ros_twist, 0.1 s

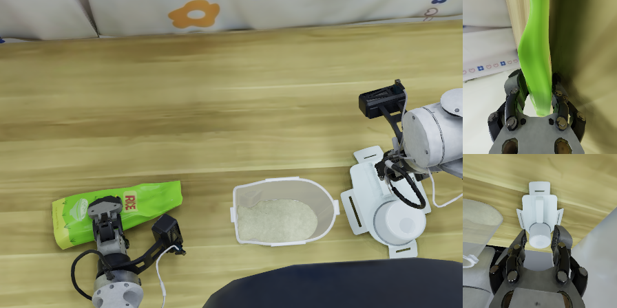R 343 -262 119, 0 0 -100, 21 -98 0, 51. L 325 248 36, 86 15 -48, -48 -7 -87, 43. Camera 186 35 1033, 22 -2 -97, -8 -100 0

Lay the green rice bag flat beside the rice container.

right_twist: {linear: {x: 0.000, y: 0.000, z: 0.000}, angular: {x: 0.00, y: 0.00, z: 0.00}}
right_gripper: {position: 0.052}
left_twist: {linear: {x: -0.006, y: -0.001, z: 0.034}, angular: {x: 0.00, y: 0.00, z: 0.00}}
left_gripper: {position: 0.064}
